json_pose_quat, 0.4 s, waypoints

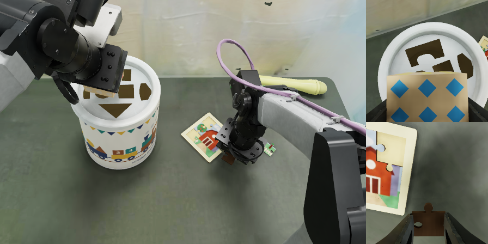R 294 -205 54, 4 1 -100, -59 -80 -3, 28. L 347 82 293, 50 -14 -86, -27 -96 0, 55. Camera -3 -3 713, 50 -11 -86, -5 -99 10
{"right": {"position": [0.294, -0.205, 0.054], "rotation": [0.010, -0.950, 0.313, -0.017], "gripper": 0.028}, "left": {"position": [0.347, 0.082, 0.293], "rotation": [0.038, 0.954, -0.133, 0.266], "gripper": 0.055}}

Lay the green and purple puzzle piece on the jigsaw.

{"right": {"position": [0.332, -0.193, 0.069], "rotation": [0.001, -0.919, 0.395, -0.003], "gripper": 0.023}, "left": {"position": [0.280, 0.116, 0.295], "rotation": [0.035, 0.957, -0.134, 0.253], "gripper": 0.050}}
